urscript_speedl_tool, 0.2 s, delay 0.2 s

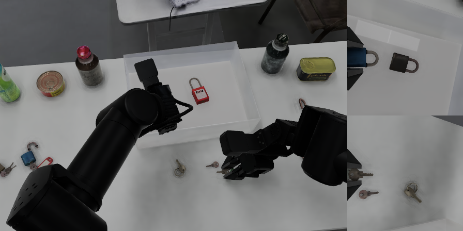R 141 825 295, -47 88 -7, -16 -1 99, 18. L -39 833 439, -7 95 31, 94 -5 34, 30. Camera 870, 0 88 48, 100 0 0

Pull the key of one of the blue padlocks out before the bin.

speedl(in_tool([0.002, 0.000, 0.002, 0.00, 0.00, 0.00]), a=5) # right
rq_move(248) # right
speedl(in_tool([-0.001, 0.004, 0.002, -0.01, 0.00, 0.01]), a=5) # left
rq_move(211) # left
